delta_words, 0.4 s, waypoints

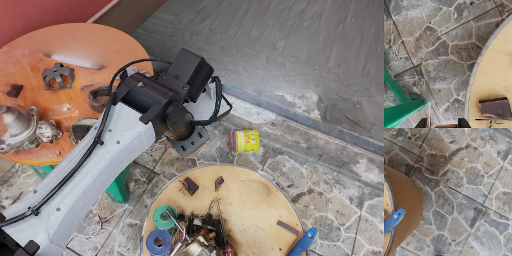R 374 412 180, 0 90 45, 100 0 1, 98. L -5 537 340, 20 91 37, 59 19 -78, 17. Camera 705, 0 83 55, 100 0 0

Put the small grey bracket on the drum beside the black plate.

R right 0 L right 140 down 56 near 42 tipaway 4 ccw 1 tipright 3 close 17
